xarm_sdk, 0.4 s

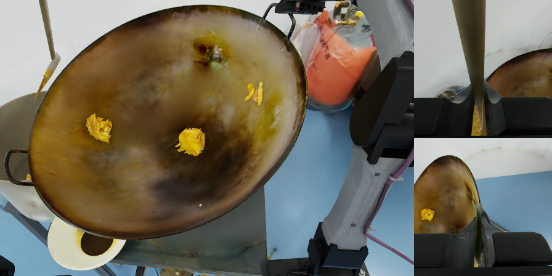R 505 -276 1098, 76 50 -41, 39 -86 -34, 8. L 454 205 1212, 99 -1 -13, -4 -98 -19, 12. Camera -142 -40 1418, 63 -8 -77, -8 -100 4
right.set_servo_cartesian([504.7, -275.8, 1097.8, -140.3, -58.2, -11.1])
right.set_gripper_position(77)
left.set_servo_cartesian([453.9, 204.6, 1211.9, -125.0, -76.8, -56.4])
left.set_gripper_position(119)

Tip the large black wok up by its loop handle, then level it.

right.set_servo_cartesian([502.4, -268.0, 1089.7, -138.7, -56.4, -10.9])
right.set_gripper_position(0)
left.set_servo_cartesian([406.2, 169.6, 1226.8, -223.6, -82.6, 28.2])
left.set_gripper_position(0)
